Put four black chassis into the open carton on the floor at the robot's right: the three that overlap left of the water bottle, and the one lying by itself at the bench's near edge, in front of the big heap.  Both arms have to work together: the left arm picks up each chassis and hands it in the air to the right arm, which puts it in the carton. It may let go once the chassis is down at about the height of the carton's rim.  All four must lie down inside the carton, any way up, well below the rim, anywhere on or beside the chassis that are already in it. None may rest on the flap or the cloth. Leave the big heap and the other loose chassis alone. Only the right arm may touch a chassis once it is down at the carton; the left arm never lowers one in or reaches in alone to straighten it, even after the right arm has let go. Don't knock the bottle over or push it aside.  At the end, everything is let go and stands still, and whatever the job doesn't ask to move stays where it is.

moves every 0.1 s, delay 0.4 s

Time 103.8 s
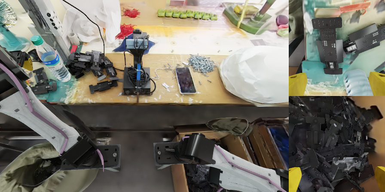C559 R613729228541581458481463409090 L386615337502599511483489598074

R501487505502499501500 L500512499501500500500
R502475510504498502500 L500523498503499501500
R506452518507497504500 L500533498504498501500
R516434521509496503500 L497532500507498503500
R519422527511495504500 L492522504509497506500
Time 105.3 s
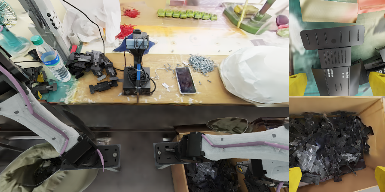C559 R620671246538590478498478403090 L387634335501599517482483597074

R462436555509485513500 L498499501501499501460
R458438557508485511500 L499498501501499501460
R455438557508484510500 L500497501501500501460
R453439556507484509500 L500498501500500500460
R452439554506483508500 L500498501500500500460
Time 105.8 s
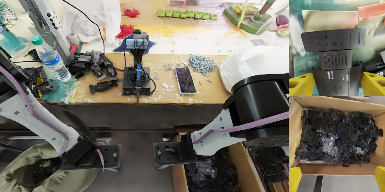C559 R614643265533594494518487403090 L386634335500598518481482596052

R448442552506481507500 L500489501500502500490
R444443550506480506500 L500480500500504499490
R437447547506476504500 L506468496501507498490
R434449545506474503500 L511459492501510497490
R427456540507470501500 L528456483501514495490
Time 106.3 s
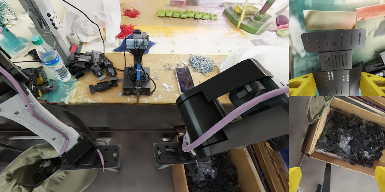C559 R604618288532595508544493410090 L386634335499598519480481596049

R424461536508467501500 L541456479500517493490
R422469529509466500500 L556462478499518492490
R423473524510465500500 L566472477497519491490
R426477518511465500500 L575483479495518489490
R429479514512465501500 L577487483495518489490
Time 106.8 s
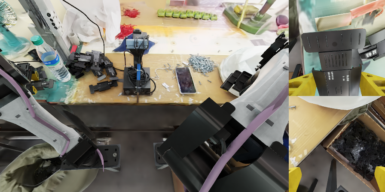C559 R582598309528592527576496435090 L388624333501598520487480597049

R432482508513465502500 L578487487494517489490
R433485504514464503500 L579486489493516490490
R435490499514464504500 L578486493492516490490
R435493495514463505500 L576487495490514489490
R436495493515462506500 L570490500487514489490
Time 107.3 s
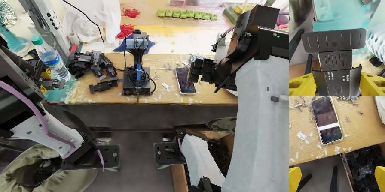C559 R553589320511586550598498482090 L411613327511598517505482598049

R436495493516462508500 L566491504485514488490
R435497495517462510500 L555491509485512489490
R432496497518462513500 L546494510485510490490
R429498502519462516500 L536496505486507492490
R427498506520462520500 L530495501487506493490
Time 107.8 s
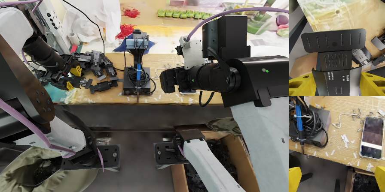C559 R527587318480576562595499532090 L439609329522597505529488595049

R423499511521463523500 L519495496489503495490
R418497514522463526500 L512495493491501496490
R417495519519469524500 L507497491493500497490
R420490522517476521500 L506497492494500497490
R432481522516485518500 L506497493494500497490
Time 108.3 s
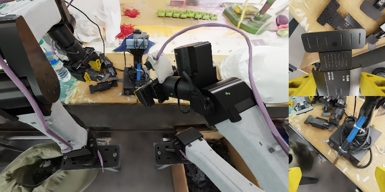C559 R504595317443561554570503571090 L454608335528595491542496591049

R444477521514492516500 L506497493494500497490
R459474517512497513500 L505497494495500498490
R468478515509499510500 L504498496497501498490
R480478511507500508500 L502499497
R486476509506501508500
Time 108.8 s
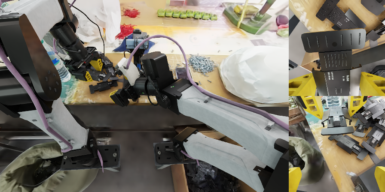C559 R476607324420548536544505590090 L455607335530595488542498591049

R490475506505500507500
R491478504504500506500
R492481503503499505500
R492482502503499505500
R493484502502499504500
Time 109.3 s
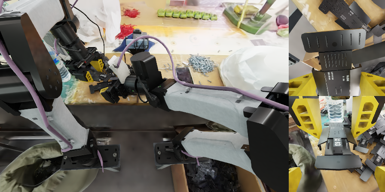C559 R469606328417541538543502590090 L457607333532594484542501591049

R496491500
R498496499
hold
hold
hold
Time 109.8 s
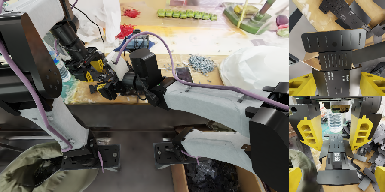C559 R467602329416536539543501591090 L457607333532594484542501591049

hold
hold
hold
hold
hold
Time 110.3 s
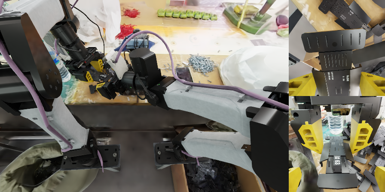C559 R467601329415536539542501591090 L457607333532594484543501590049

hold
hold
R501501500500500500460
R500500500500500500460
R500500500500500500460
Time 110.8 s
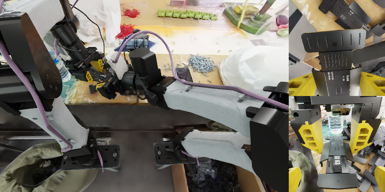C559 R467601329415536539542501591090 L457607333532594484543501590049

R500500500500500500460
R500500500500500500460
R500500500500500500460
R500500500500500500460
L500500500500499500535
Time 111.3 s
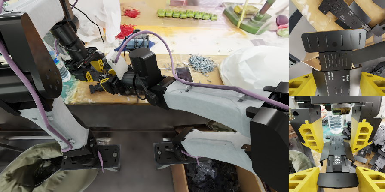C559 R467601329415536539542502591043 L457607333531594484543501590049

L500500500500499500535
L501500500500499500529
hold
hold
hold
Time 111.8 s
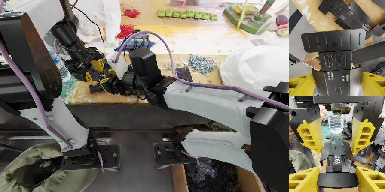C559 R467601329415536539542502591043 L457607333531594485543500590068

hold
R510497495
R521495491
R541492481
R557496474499501498490
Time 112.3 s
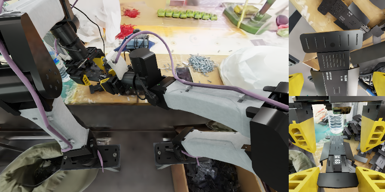C559 R467601329415536539542502591043 L456607334531594485543500590082

R569500470493508490490
R572501469488514483490
R569505474480522478490 L493500495502501502491
R567504480476528476490 L485499492504502504491
R567513488472534476490 L473499485508504507495
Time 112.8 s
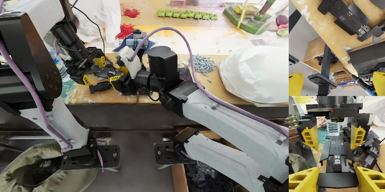C559 R480592325415530544546499589043 L457607334532594485542500591082

R572521493470539477490 L462497482511506511500
R575524498471542480490 L453497480514508513500
R575523502472543484490 L449498481515510514500
R574522504474543488490 L446500484515511514500
R572519504476543491490 L445502487514513514500
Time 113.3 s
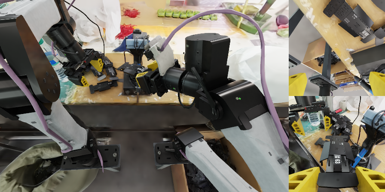C559 R503580318437548561569499572043 L453607331530595488542498591074

R569518500477542494490 L444503492513514513500
R568517496479541496490 L444504495511515512500
R569518489480541498490 L443505499510516512500
R570519484481540500490 L442506502509516511500
R570520477482540502490 L440508508508517510500
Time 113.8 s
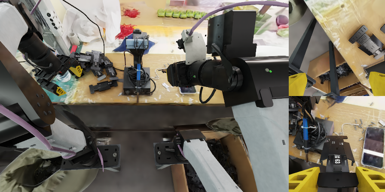C559 R531583321482573566597502524043 L434606323518598503546489588074

R569521473483539503490 L437508513507518510500
R568526466484538505490 L436506520507518510500
R568529462485537506490 L438505523506518510500
R564538457487536506490 L442506526505517510500
R560546455488533506490 L446507528504516510500
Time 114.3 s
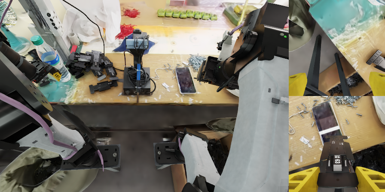C559 R559588319515586549594503467043 L414609320512599510555485582074

R552555452489529505490 L450507531503516510500
R549561451490527505490 L452507534502515510500
R543566450491523504490 L455507537501514510500
R540567450492521503490 L460508539500513511500
R535569451493518501490 L467507536499512510500
